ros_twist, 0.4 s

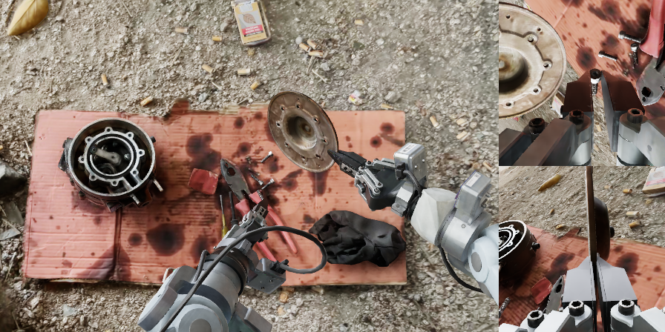R 395 -132 146, 60 71 -35, 58 -70 -41, 4. L 327 -22 109, 67 -34 -66, -40 59 -70, 8. Camera 108 5 1192, 25 -1 -97, -3 -100 0

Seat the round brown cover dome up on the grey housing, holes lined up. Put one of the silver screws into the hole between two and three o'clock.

right_twist: {linear: {x: 0.002, y: 0.109, z: 0.020}, angular: {x: -0.65, y: -0.83, z: 0.53}}
right_gripper: {position: 0.000}
left_twist: {linear: {x: -0.012, y: 0.082, z: 0.093}, angular: {x: -0.94, y: 0.44, z: 0.87}}
left_gripper: {position: 0.000}
